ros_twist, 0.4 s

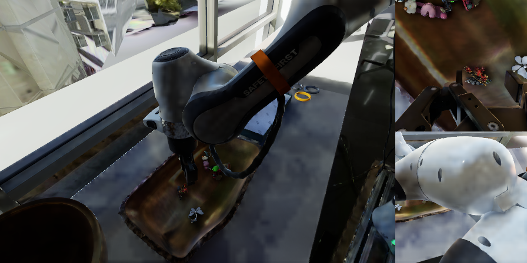R 499 330 85, -4 1 -100, -88 47 4, 57. Camera 203 568 574, 54 -53 -66, -72 -69 -4

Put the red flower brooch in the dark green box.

twist: {linear: {x: -0.002, y: 0.008, z: -0.003}, angular: {x: 0.00, y: 0.00, z: 0.01}}
gripper: {position: 0.056}
